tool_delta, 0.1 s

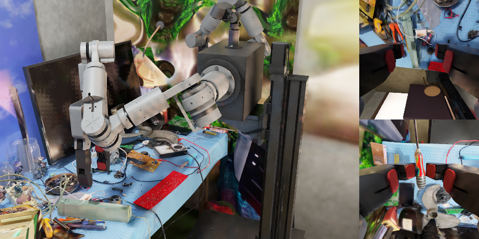R 118 778 2048, 1 100 0, -37 0 -93, 5. L -307 715 1377, 1 100 -2, 37 1 93, 106. Camera 866, 0 34 94, 100 0 0

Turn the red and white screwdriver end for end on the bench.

R503500499500500500495 L500500500
